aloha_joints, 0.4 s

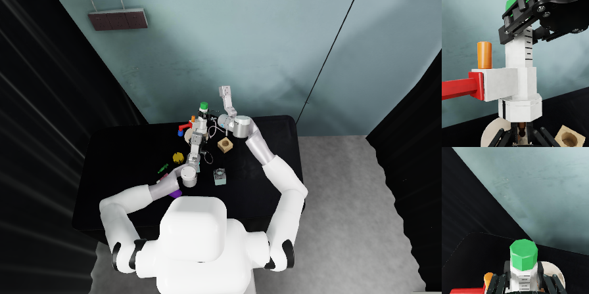R joints 63 26 -46 -82 95 42 -24, 629 19 329, 64 62 -47, 47 -79 -39, 35. L joints -55 29 79 -102 -63 9 57, 573 40 222, 96 -15 -24, -17 -98 -8, 13. Camera -96 -48 1296, 49 -1 -87, -1 -100 1
[-0.964, 0.514, 1.373, -1.776, -1.099, 0.151, 0.994, 0.19, 1.093, 0.456, -0.808, -1.437, 1.650, 0.734, -0.416, 0.48]

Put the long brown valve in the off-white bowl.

[-0.923, 0.530, 1.404, -1.769, -1.060, 0.104, 0.990, 0.00, 1.092, 0.457, -0.809, -1.438, 1.649, 0.733, -0.415, 0.00]
